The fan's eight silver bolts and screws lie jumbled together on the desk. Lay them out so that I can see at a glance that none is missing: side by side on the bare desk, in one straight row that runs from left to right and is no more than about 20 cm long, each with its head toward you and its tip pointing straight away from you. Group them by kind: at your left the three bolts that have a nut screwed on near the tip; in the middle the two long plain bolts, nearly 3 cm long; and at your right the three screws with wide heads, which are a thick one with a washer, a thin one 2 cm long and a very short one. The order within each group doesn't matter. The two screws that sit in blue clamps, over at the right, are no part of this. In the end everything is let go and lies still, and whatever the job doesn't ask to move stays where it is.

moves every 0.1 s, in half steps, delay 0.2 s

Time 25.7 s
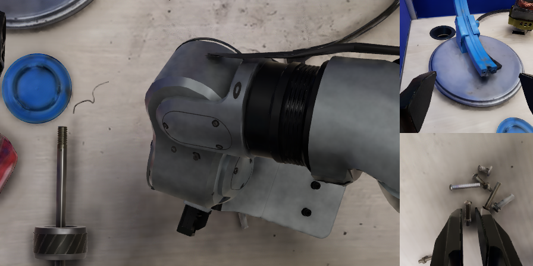C586 R505672252520598492464500407011e528605255 L446651286526532591596498474082e455643204

R502504502
R504504502
R504504502
R504494502
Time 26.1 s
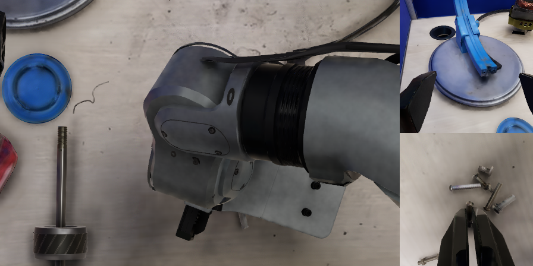C586 R505672252520598492465500406004e528603255 L446651286526532591596498474082e455643204

R504486502
R502476500
R502472500
R502480498
R504490500e500484504
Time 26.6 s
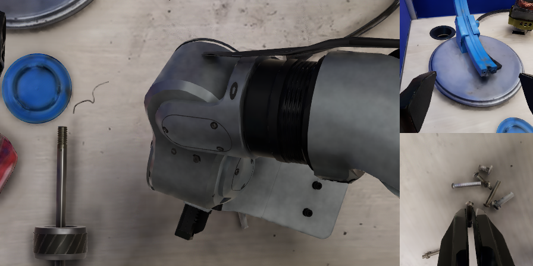C586 R505669252519598493464501407004e528601256 L446651286526532591596498474082e455643204

Re500488502
hold
hold
hold
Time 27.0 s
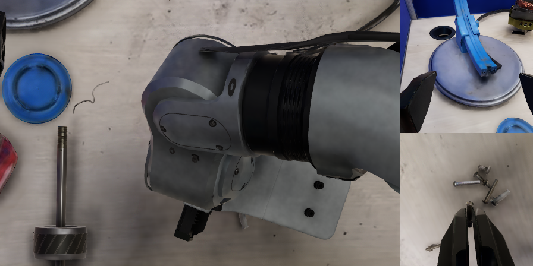C586 R505667252520598493464501407004e528599256 L446651286526532591596498474082e455643204

hold
hold
hold
R497494508500518500497
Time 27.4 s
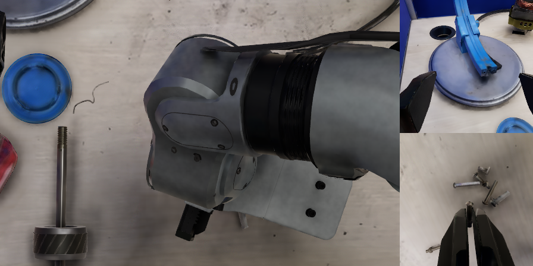C586 R505667252520598493464500407004e528599256 L446651286526532591596498474082e455643204

R495488514500536500497
R492488525500564500497
R491492531500580500497
R489496533500590500497
